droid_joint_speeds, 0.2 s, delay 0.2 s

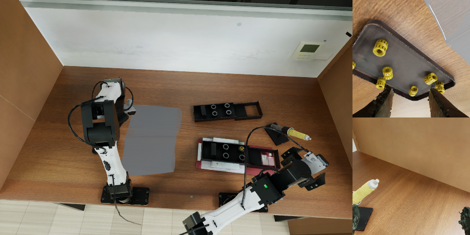R joints -60 11 21 -23 0 0, 114 -444 246, 48 -85 -21, -87 -50 1, 94. L joints 9 113 83 -71 -16 49, 310 345 82, -21 24 -95, -66 -75 -4, 36. Camera -145 38 925, 52 1 -85, 5 -100 2

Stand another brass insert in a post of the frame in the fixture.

[0.00, 0.00, 0.00, 0.00, 0.00, 0.00, 0.00, 0.03, 0.13, -0.05, 0.18, -0.06, 0.02, 0.61]
